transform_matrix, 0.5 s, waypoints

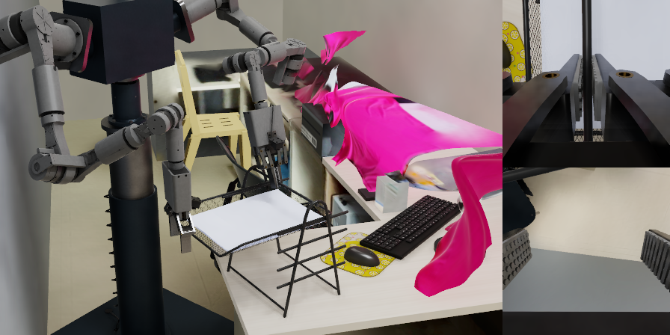R 469 -316 229, 2 -1 -100, 87 -50 2, 81. L 517 1 291, 33 -10 -94, -30 -95 0, 6. Camera 1519 -1372 1055, -57 72 -39, 78 62 0
right matrix: 0.497 0.867 0.024 0.469 0.868 -0.497 -0.007 -0.316 0.006 0.024 -1.000 0.229; gripper: 0.081
left matrix: 0.896 -0.299 0.328 0.517 -0.280 -0.954 -0.103 0.001 0.343 0.000 -0.939 0.291; gripper: 0.006

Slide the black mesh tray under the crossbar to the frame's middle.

right matrix: 0.301 0.954 0.005 0.458 0.954 -0.301 -0.002 -0.293 0.000 0.006 -1.000 0.203
left matrix: 0.900 -0.296 0.319 0.517 -0.278 -0.955 -0.099 0.001 0.334 0.000 -0.942 0.291; gripper: 0.000
